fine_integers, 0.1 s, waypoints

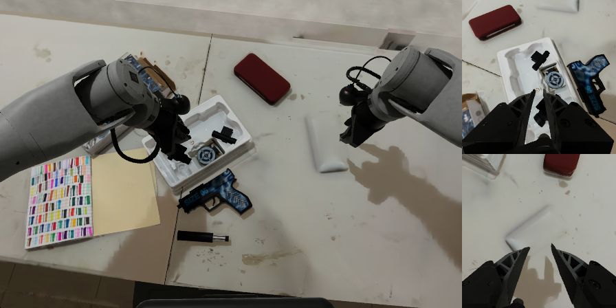R 449 -275 70, 9 15 -98, 87 -50 1, 47. L 440 104 74, 10 -39 -92, -97 -26 0, 20. Camera 107 0 806, 36 0 -93, 0 -100 0
44930,-27452,6972,-26413,-15251,-2389,4721,44006,10357,7440,22626,-17356,4730,2014

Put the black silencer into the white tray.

44948,-27490,6994,-26410,-15260,-2378,4738,44083,10332,7650,22468,-17373,4769,1968
